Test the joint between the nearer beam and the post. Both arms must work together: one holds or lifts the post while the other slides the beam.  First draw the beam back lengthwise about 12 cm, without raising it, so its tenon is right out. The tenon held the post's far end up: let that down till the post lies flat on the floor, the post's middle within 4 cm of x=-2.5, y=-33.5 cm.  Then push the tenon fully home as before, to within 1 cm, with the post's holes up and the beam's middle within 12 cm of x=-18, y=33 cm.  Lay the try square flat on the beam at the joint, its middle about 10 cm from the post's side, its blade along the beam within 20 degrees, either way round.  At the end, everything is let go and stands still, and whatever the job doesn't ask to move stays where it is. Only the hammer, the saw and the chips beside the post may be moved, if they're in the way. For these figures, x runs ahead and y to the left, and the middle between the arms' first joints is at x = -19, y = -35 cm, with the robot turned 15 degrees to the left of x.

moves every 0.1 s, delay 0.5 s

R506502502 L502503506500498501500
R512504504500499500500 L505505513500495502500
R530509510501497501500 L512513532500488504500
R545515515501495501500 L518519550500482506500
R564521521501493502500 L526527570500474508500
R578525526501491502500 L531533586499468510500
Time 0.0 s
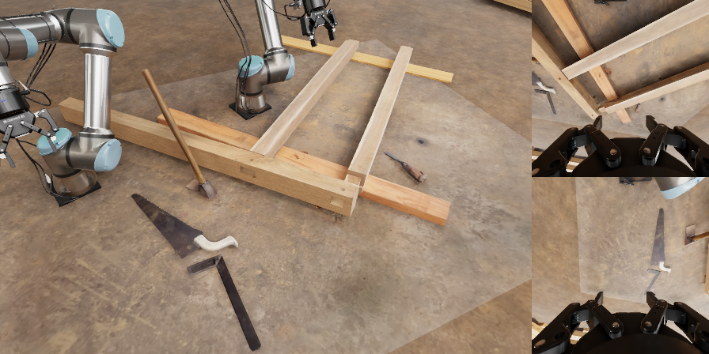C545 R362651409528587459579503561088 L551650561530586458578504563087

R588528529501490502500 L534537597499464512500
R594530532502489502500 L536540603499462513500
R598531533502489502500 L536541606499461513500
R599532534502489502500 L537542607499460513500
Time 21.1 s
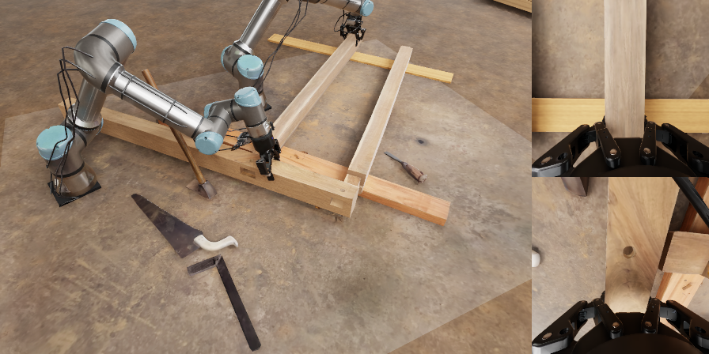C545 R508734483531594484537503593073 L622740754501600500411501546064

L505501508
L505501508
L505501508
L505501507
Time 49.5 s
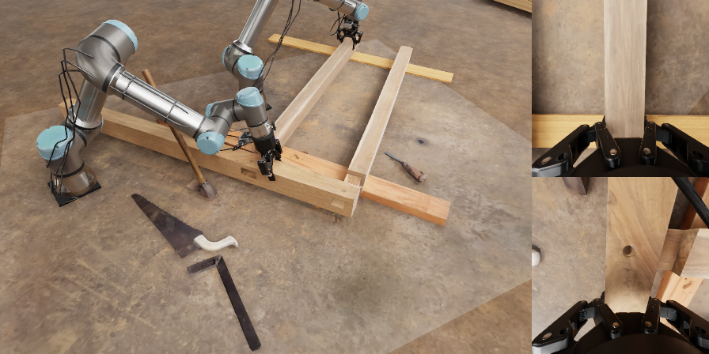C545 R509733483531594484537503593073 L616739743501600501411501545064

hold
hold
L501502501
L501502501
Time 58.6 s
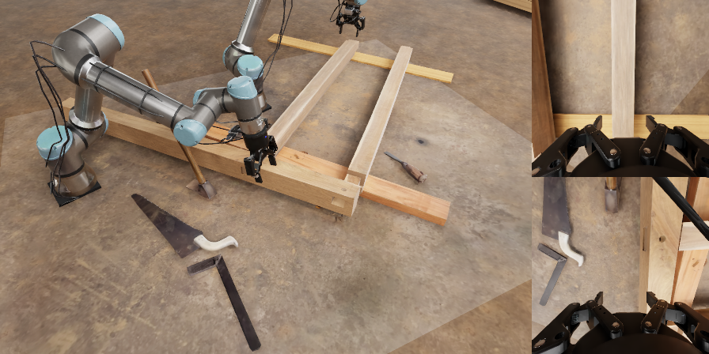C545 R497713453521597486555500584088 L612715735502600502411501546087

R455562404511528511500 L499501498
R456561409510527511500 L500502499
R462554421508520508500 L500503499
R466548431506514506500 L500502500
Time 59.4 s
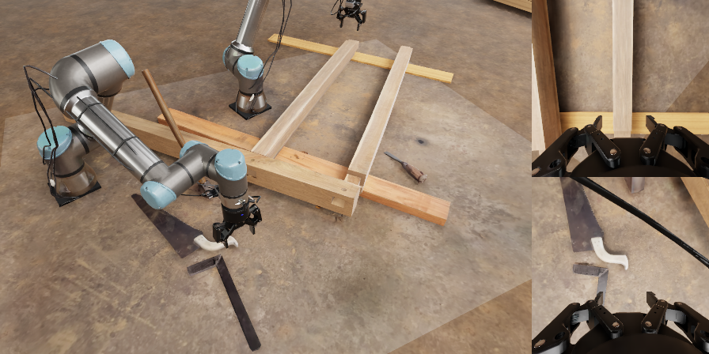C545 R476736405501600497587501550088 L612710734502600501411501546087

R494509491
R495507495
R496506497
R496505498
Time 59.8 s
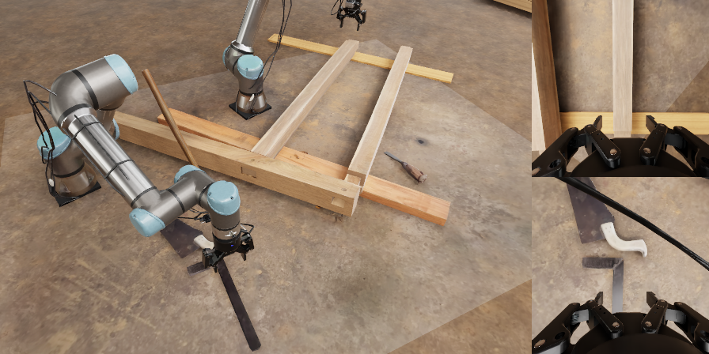C545 R471744394498600500590502544088 L612710734502600501411501546087

R497505499
R497504500
R498503500
hold
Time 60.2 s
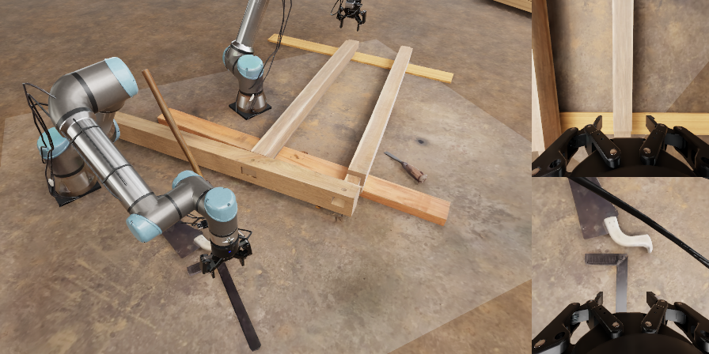C545 R470745392498600500590501544088 L612710734502600501411501546087

hold
hold
hold
hold
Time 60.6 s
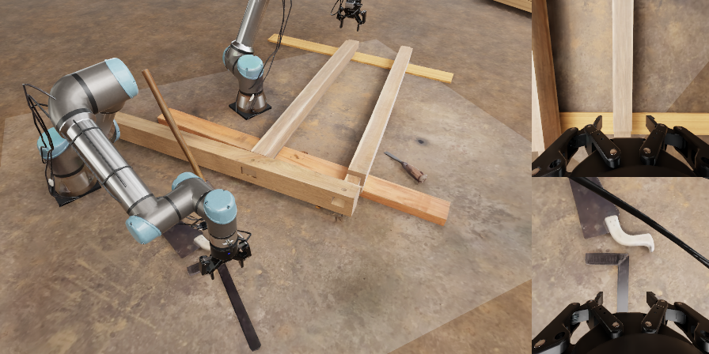C545 R469746391498600500590502544088 L612710734502600501411501546087

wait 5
R500504501500501500462
R500509501500501499462
R499516501500501498462
R499523502
R499526501500501498472
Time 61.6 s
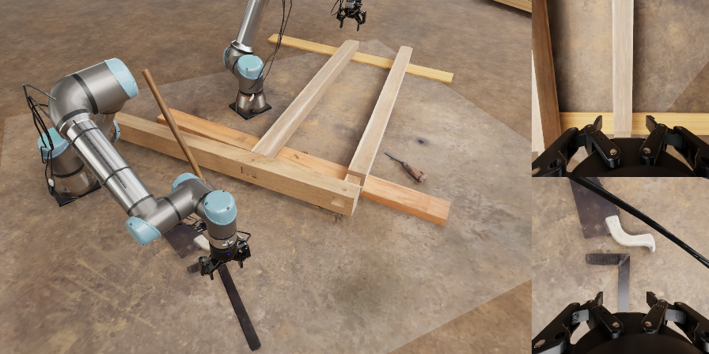C545 R469746391498600501590502544088 L612710734502600501411501546087

R498526500500501499486
R498523500
R499520500
R499516500
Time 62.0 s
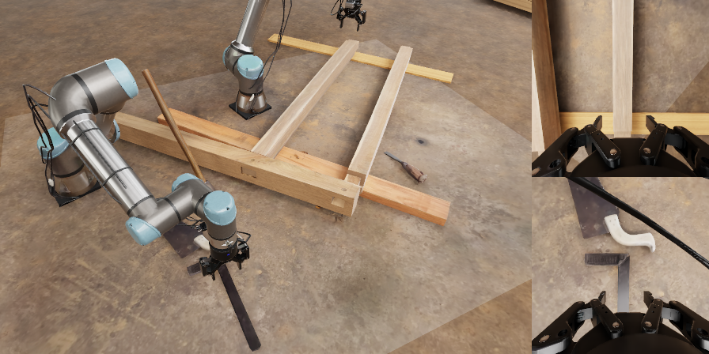C545 R469748392499600500590501543064 L612710734502600501411501546087

R499513500
R499509500
R499506500
R499504500
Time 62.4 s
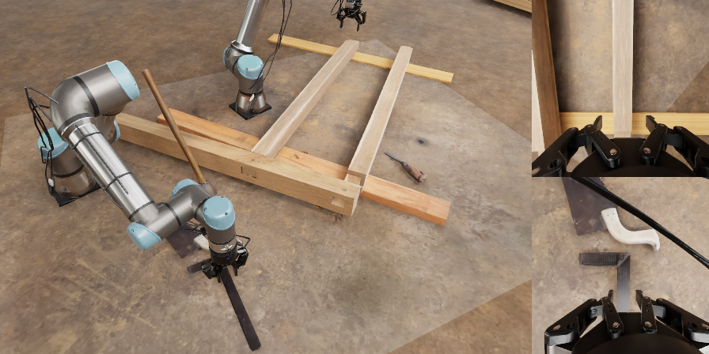C545 R469754392499600500590500543050 L612710734502600501411501546087

R499503500
R499503500
R499502499
hold
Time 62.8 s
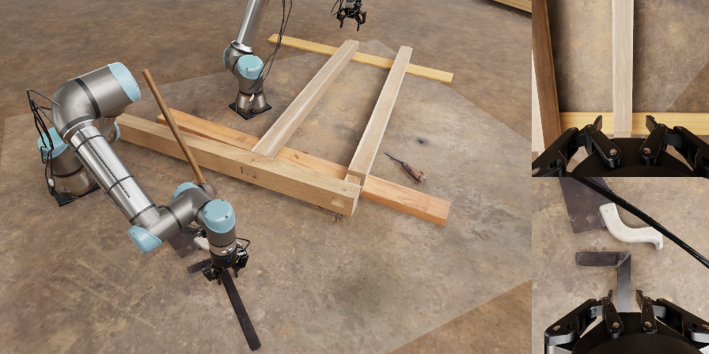C545 R469756392500600500591500543050 L612710734502600501411501546087

hold
hold
hold
hold
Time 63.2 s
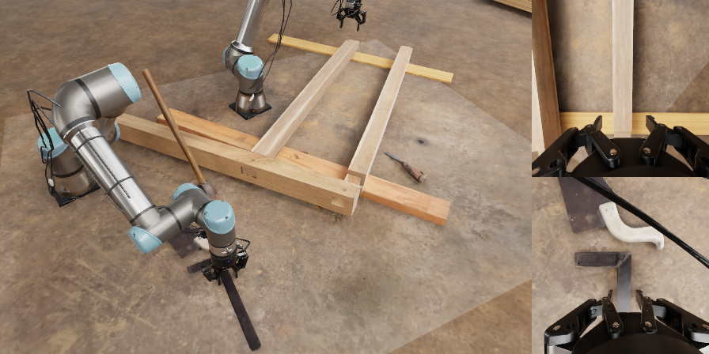C545 R469757392499600500591500542050 L612710734502600501411501546087

R501499500500500500460
R501499500500500500460
R501499500500500500460
R501499501
R500499501500500500460
R500499501500500500470
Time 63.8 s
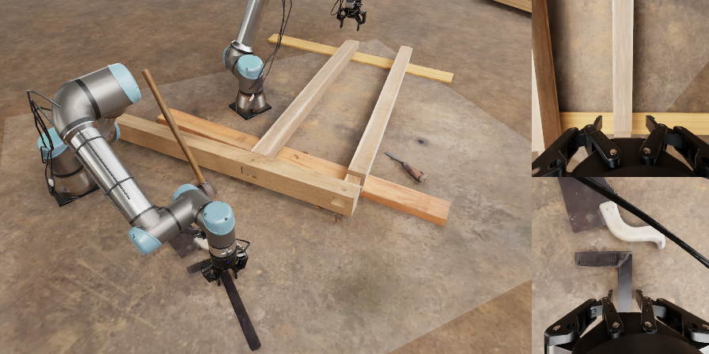C545 R469757392499600500591500542050 L612710734502600501411501546087

R500492501500500500470
R500485501500500500470
R500465501
R501445500
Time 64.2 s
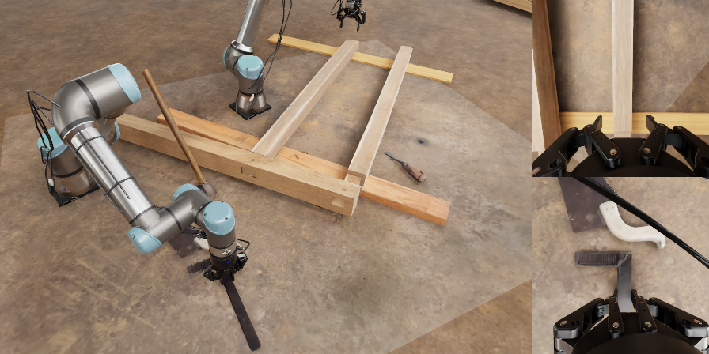C545 R469757391499600500591500542031 L612710734502600501411501546087

R502424503499497499490
R502408507499494499490
R505402522499479500490
R507400536499465500490
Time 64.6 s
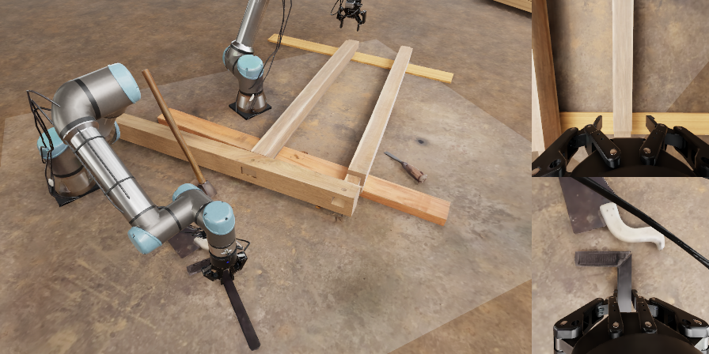C545 R468755392499600501591501542031 L612710734502600501411501546087

R511413558499452500490
R513427575498444500490
R516448590498440500490
R518466600498438500490
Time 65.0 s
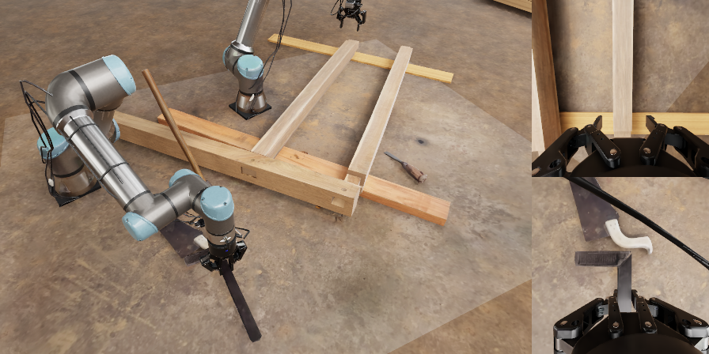C545 R469737393499600500589500545031 L612710734502600501411501546087

R518481607498437501490
R519490610498437501490
R519494611498437501490
R520496612498437501490
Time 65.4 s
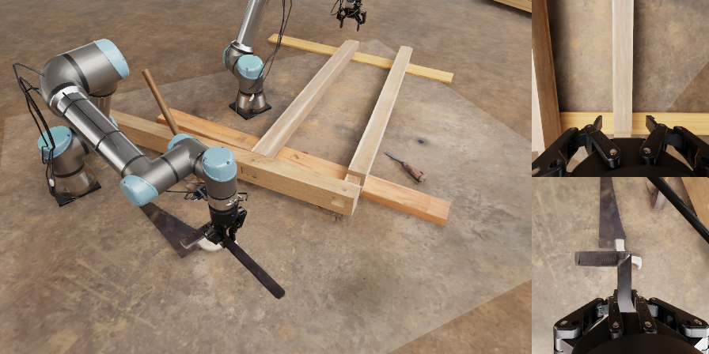C545 R472717407499600499565501576031 L612710734502600501411501546087

R520497612499437501490
R520498612499437501490
R520499612499437500490
R520499612499437500490
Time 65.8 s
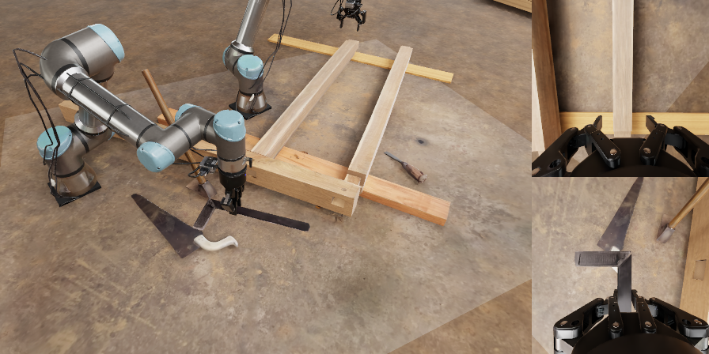C545 R477713432499600498518502598031 L612710734502600501411501546087

R519499610498438500490
R519499608498439500490
R518499601498450500490
R517500595499460500490
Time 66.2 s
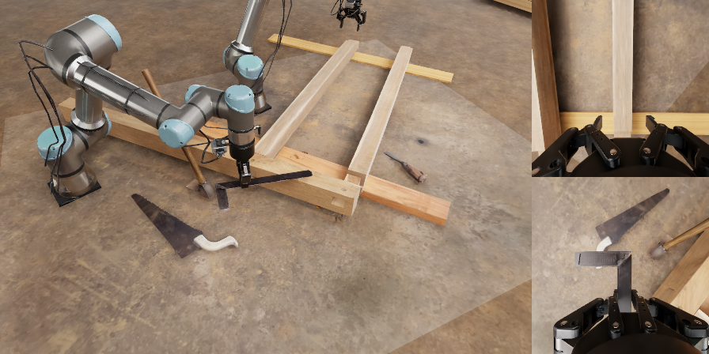C545 R482713459500600497466503594031 L612710734502600501411501546087

R515505584499474500490
R513511575500485500490
R510521558500492500490
R508529544500496500490
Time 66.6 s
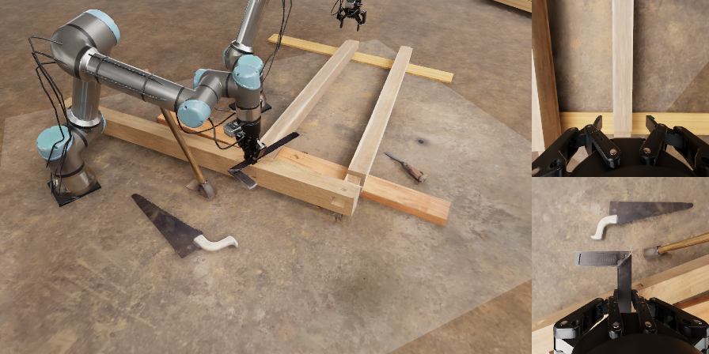C545 R487712485502600496424504565031 L612710734502600501411501546087

R506532528
R504533517
R501528509
R500522505
